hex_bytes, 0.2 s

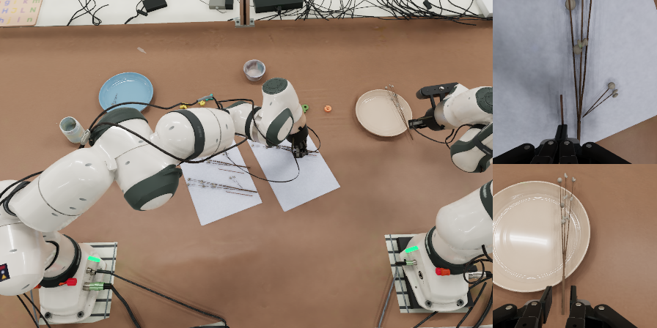R 560 1073 672, -7 92 38, 98 0 18, 25. L 189 1126 600, 33 94 -7, 16 1 99, 1. Camera 1154, -1 90 44, 100 1 0

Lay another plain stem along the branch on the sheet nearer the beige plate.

800800800800800800B8882A7EF7EA80280E7FBD14
